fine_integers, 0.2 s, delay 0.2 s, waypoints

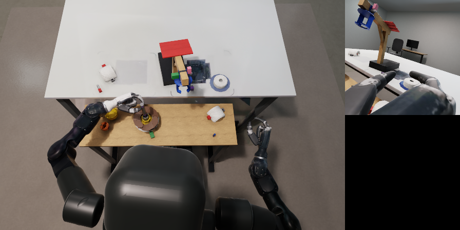R 381 -377 146, 78 61 15, 58 -79 22, 21, tips -1 91 168, 6 136 173, -6 102 117, -26 105 118, -44 107 116. L 431 113 131, -35 -94 0, 94 -35 1, 17, tips -6 85 180, -5 127 183, 9 98 122, 27 101 123, 45 104 119. Camera 12 -37 1085, 37 1 -93, 4 -100 0
38102,-37687,14559,-16777,-7963,-21029,2060,-105,9143,16769,587,13602,17256,-643,10235,11749,-2602,10492,11774,-4410,10733,11608,43125,11269,13137,14681,10094,-14643,1650,-637,8486,18019,-464,12677,18303,938,9817,12170,2663,10107,12347,4461,10418,11939

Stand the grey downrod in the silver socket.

38072,-37725,14515,-16771,-7965,-21046,2686,-107,9201,16749,586,13547,17236,-643,10235,11749,-2599,10494,11764,-4409,10734,11602,42995,11101,12360,14699,10042,-14721,0,-635,8493,18017,-464,12654,18292,938,9817,12170,2663,10107,12346,4461,10418,11939
